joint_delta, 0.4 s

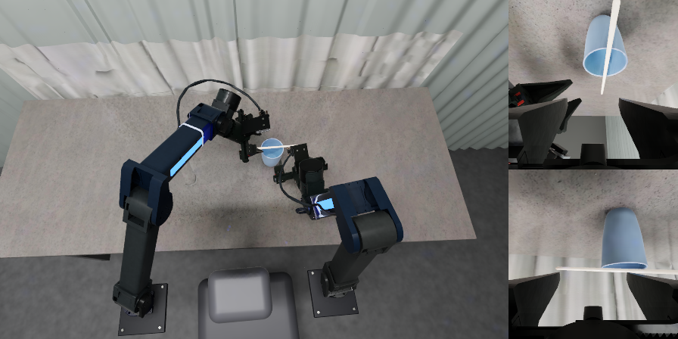R joints 8 103 26 43 1 0, 384 -202 137, 80 11 -59, -14 99 0, 83. L joints -29 133 112 -44 32 53, 426 -89 205, 2 -64 -77, 100 2 1, 59. Camera 26 -46 994, 37 -3 -93, -8 -100 0

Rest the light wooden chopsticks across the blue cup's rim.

R500500500500500500501 L504476493478508510501
